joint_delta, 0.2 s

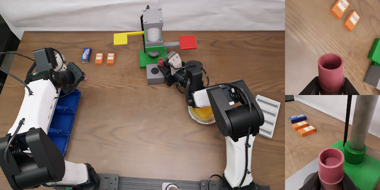R joints 20 125 58 51 -26 -7, 484 0 99, 67 70 -25, 72 -69 1, 25. L joints 17 90 66 -36 18 -30, 384 319 170, 57 -15 -81, 53 -69 49, 25. Camera -6 -4 856, 41 10 -90, 6 -100 -8

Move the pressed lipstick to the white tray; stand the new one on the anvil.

R511504508496536506494 L576603679319468425493
